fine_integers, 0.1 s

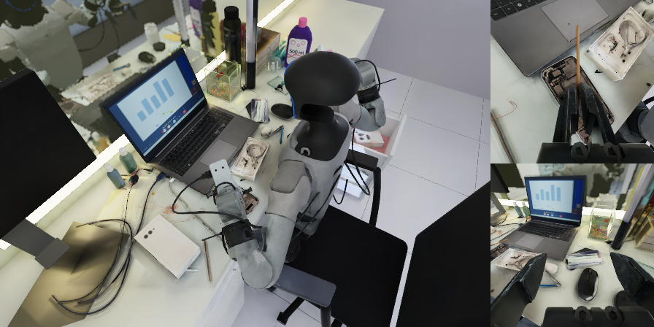R 164 -284 188, 88 36 -29, 36 -93 -5, 82. L 177 127 51, 42 -54 -73, -63 -75 20, 3. Camera -82 460 724, 31 -52 -80, -86 -52 0
16401,-28368,18812,-23027,-3861,-16816,8220,17681,12745,5132,24668,-7902,8407,286

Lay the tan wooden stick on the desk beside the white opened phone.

16401,-28363,18813,-23027,-3864,-16815,8220,16021,16827,5101,25956,-5377,8498,0
